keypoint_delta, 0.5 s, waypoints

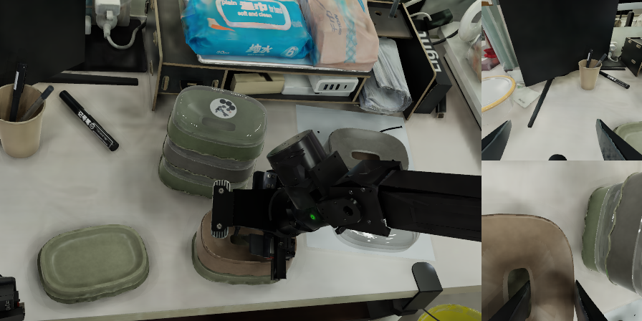R 169 721 482, -33 87 38, -5 -42 91, 41. L -195 629 319, -29 13 95, 96 4 29, 88. Camera 772, 17 76 62, 98 -21 0

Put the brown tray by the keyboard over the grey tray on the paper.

R653452597502494518506505492 L500500500
